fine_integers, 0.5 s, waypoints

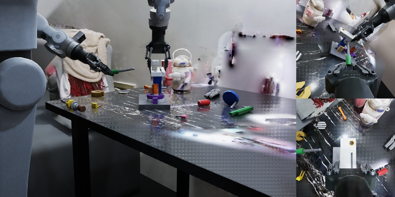R 564 -25 128, 15 21 -97, 79 -62 -1, 54. L 437 118 117, 41 -80 -43, -53 -59 61, 19. Camera -278 -1018 304, 61 76 -22, 78 -62 0
56365,-2537,12796,-27007,-13131,-3469,5399,43655,11762,11676,20802,-3753,8132,1926

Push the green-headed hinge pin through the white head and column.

56362,-2534,12799,-27006,-13138,-3457,1348,46086,7990,10888,22336,-4847,7141,0
